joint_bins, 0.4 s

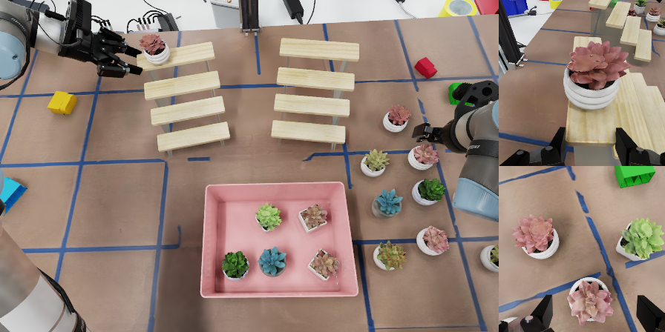R joints 67 -81 131 -163 -88 -3, 525 -444 101, 35 -12 -93, -33 -94 0, 83. L joints -71 -126 -79 -76 41 105, 744 283 177, 13 -76 -64, -98 -17 0, 51. Camera 165 -18 802, 41 3 -91, -1 -100 -4

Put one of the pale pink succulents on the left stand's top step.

128 139 132 113 128 128 244 128 128 128 128 128 128 33
